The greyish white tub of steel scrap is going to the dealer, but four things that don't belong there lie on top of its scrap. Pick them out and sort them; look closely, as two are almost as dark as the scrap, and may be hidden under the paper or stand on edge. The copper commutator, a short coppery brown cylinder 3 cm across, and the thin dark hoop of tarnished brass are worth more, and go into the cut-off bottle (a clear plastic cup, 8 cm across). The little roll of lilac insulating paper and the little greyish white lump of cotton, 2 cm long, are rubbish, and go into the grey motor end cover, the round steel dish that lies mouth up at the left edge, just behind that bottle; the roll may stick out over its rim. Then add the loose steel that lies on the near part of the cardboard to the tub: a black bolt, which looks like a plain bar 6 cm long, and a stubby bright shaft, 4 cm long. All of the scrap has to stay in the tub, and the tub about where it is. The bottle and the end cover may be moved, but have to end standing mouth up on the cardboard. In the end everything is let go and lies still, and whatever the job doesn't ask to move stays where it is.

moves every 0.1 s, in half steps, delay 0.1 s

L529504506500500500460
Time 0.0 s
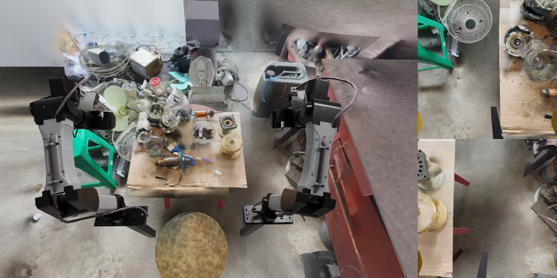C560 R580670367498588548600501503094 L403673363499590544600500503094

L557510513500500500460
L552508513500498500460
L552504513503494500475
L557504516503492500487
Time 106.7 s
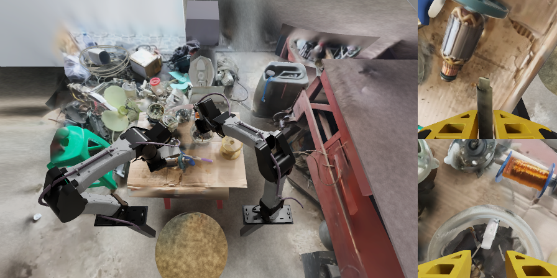C560 R500718394470581551586500550023 L457715341511599512546505412010

R543384494508506509500
R553388493509508510500 L515500516
R558402493509508510500 L531500534
R563418489508508509500 L543504545
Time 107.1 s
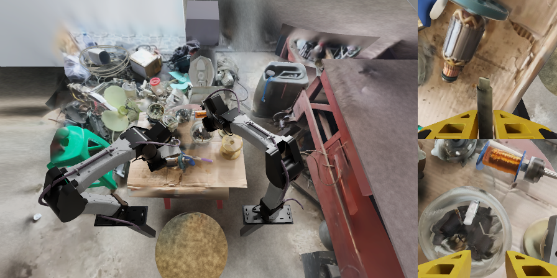C560 R510709392474582551589500545023 L458714343512598513546506412010

R567436482504508504500 L550512552
R571454471500508503500 L557512557
R572464470497506503500 L563510561500498500492
R574466468497506503500 L565512563
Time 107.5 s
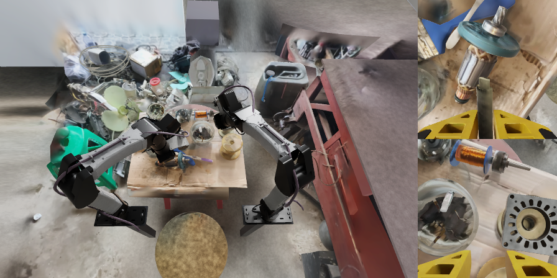C560 R524704389480583551593500537023 L467714353512598513546506411010

R572464470498506504500 L566514561
R571464468499506501500 L565514563
R569466469499506501500 L565516560
R569466469499504501500 L564518558
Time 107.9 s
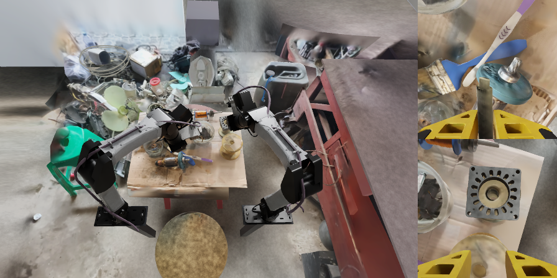C560 R537701385485586549595500530023 L478714364513598514546506412010

R571468471499504501500 L562520557497498503492
R569468469500504503500 L562520557
R568470471500504503500 L562522557
R567472469499504501500 L564522558499498501492
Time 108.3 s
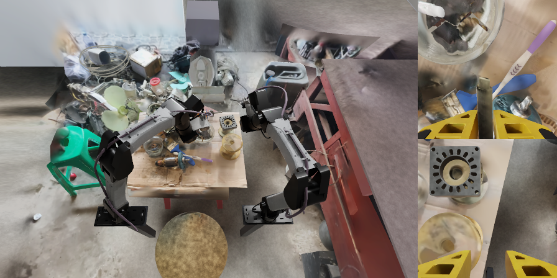C560 R552699381490588546597499522023 L488713374513598514546506412010

R558474472499502501500 L564532558
R548472475500500503500 L562538557
R539470481503498503500 L558544552
R519470488506496503500 L542564538494498505492
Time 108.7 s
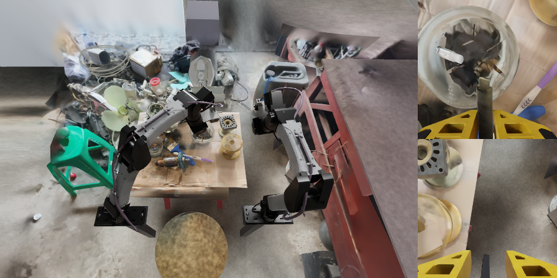C560 R563699377494591541599499517023 L498714385514598515546507412010

R502468496510494505500 L527578521493498507492
R490468498510492505500 L515580508491498508492
R492468497510494505500 L512564505494498505492
R493468498510494505500 L510556502496498504492
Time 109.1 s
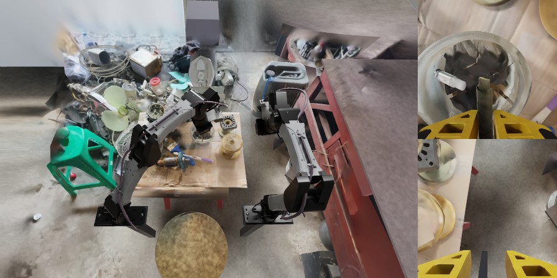C560 R564699376494591540598499518023 L501722388513598513546506411010

R493468498510496505500 L506556497496498504492
R493470501510496505500 L500564492493498507492
R494478503507498502500 L495564486490498509492
R497484506 L496558487491498508492
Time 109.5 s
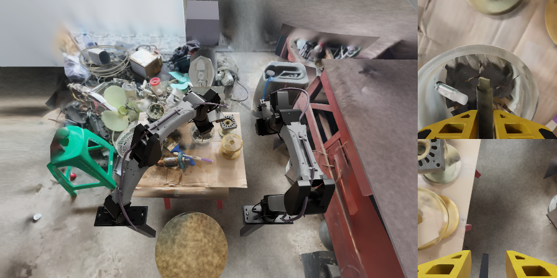C560 R563696376492590543598500519023 L502725390514598515546507412010

R498492504 L498558489491498508492
R499496501 L495562486491498508492
L495564486491498508492
L494562484490498509492
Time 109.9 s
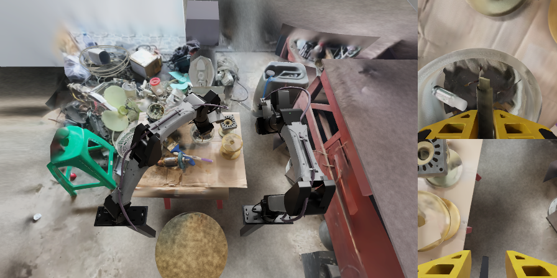C560 R563695376491589544598500519023 L502728390514598515546507412010

L495550486491498508492
L498546486493498507492
L496546487493498507514
L495546486491498508513
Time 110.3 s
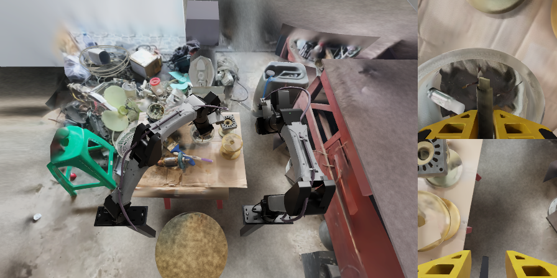C560 R563695376491589544598500519023 L502729390514598515546507412011

L495542486491498508509
L495542486491498508500
L495540486493500507500
L495536488494500508500
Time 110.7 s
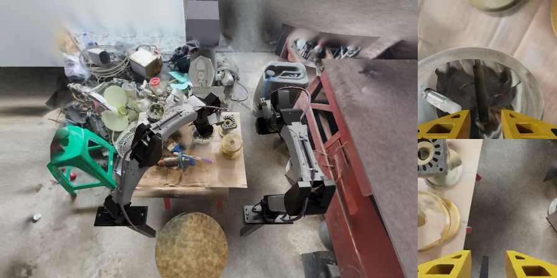C560 R563695376491589544598500519023 L502731388512598513547506412021

L496520496
L500506500
L500496503
L501492501
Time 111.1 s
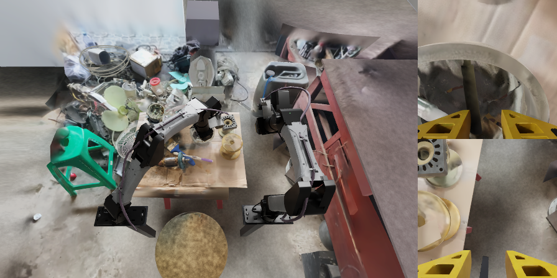C560 R563695376491589544598500519023 L502735388510599511546505412021

L501492501
L503492503
L504492504
L504492504
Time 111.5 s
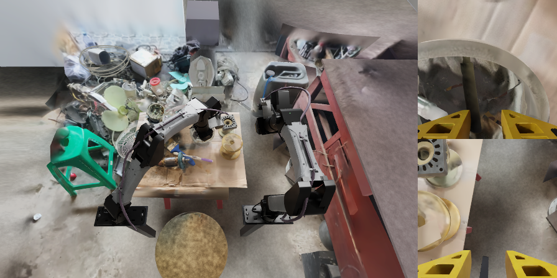C560 R563695376491589544598500519023 L501735387509599510546505412021

L504492504
L503496503
hold
hold
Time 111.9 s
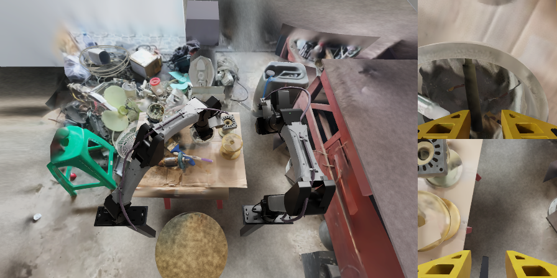C560 R563695376491589544598500519023 L502734388510599511547505412021

L501488501503500497500
L503480503504500496500
L503462503507500493500
L504446504510500491500
L504424504513500488500
L505404506518500484500
L493376504516498485500
L480360499513498488500
L455358495511492488500
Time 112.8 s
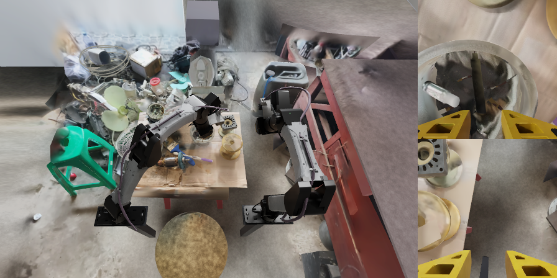C560 R563695376491589544598500519023 L501724387512598514547507412021

L438360494512488486500
L417384494513476485500
L403414494512468486500
L407450490506466489500
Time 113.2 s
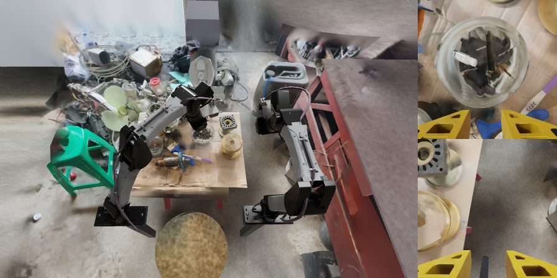C560 R563695376491589544598500519023 L492706386517596521554509416021

L406470488503464492500
L403478488503462492500
L399476486505462490500
L396470486506462489500
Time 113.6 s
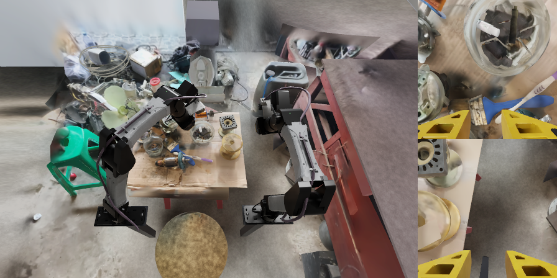C560 R563695376491589544598500519023 L479704385516595525568508427021

L397470485506462489500
L399474484506462489500
L399478484506462489500
L398480482505462490500
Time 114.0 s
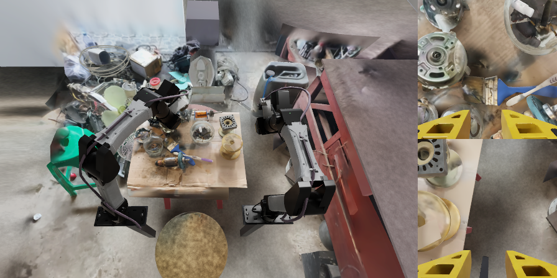C560 R563695376491589544598500519023 L464701383515594531581506441021

L400480482505464490500
L405482481508464490500
L413484481508468490500
L423486481505472490500
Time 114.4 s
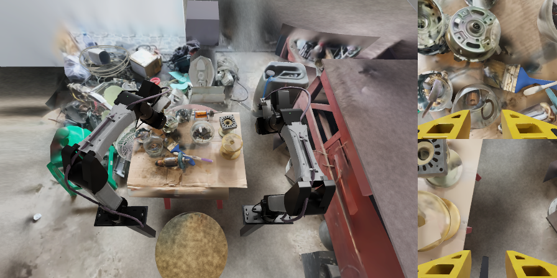C560 R563695376491589544598500519023 L449698382513592536590504457021

L433490482503476492500
L454496485503484494500
L463496485503486494500
L465496486503488494500
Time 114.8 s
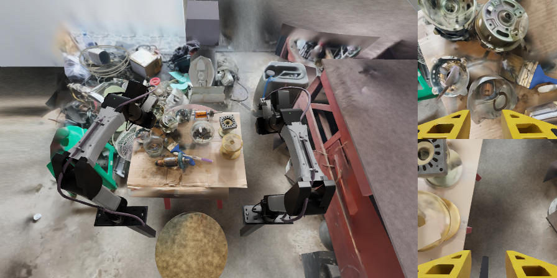C560 R563695376491589544598500519023 L442697381510592539594503466021

L464496484503486494500
L468494486503488494500
L472496484503490494500
L472496484502490493500
